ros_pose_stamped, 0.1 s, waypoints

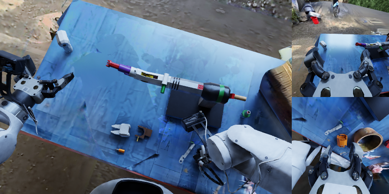R 319 -194 80, 0 4 -100, 54 -84 -3, 57. L 463 286 271, 94 -24 -26, -21 -97 12, 119. Camera 232 -15 857, 30 5 -95, 17 -98 0
right_pose: {position: {x: 0.3187, y: -0.1937, z: 0.0801}, orientation: {x: -0.960, y: -0.281, z: -0.007, w: 0.019}}
right_gripper: {position: 0.0572}
left_pose: {position: {x: 0.4629, y: 0.2863, z: 0.2706}, orientation: {x: 0.793, y: -0.051, z: 0.597, w: 0.111}}
left_gripper: {position: 0.1194}

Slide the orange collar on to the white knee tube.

right_pose: {position: {x: 0.3118, y: -0.2008, z: 0.0679}, orientation: {x: -0.958, y: -0.285, z: -0.003, w: 0.002}}
right_gripper: {position: 0.0564}
left_pose: {position: {x: 0.4598, y: 0.3276, z: 0.2760}, orientation: {x: 0.786, y: -0.084, z: 0.606, w: 0.084}}
left_gripper: {position: 0.1202}
